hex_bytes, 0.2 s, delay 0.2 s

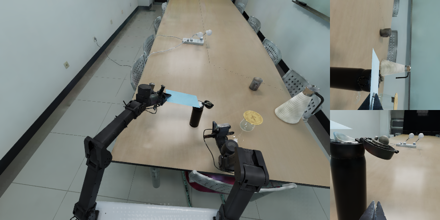R 299 704 520, -15 -10 98, 99 0 15, 0. L 30 574 618, 76 27 59, 31 -95 3, 1. Camera 860, 1 75 66, 100 -1 0

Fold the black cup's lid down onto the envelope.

7FE812802800800800FFF7DF80883B800800800FFF
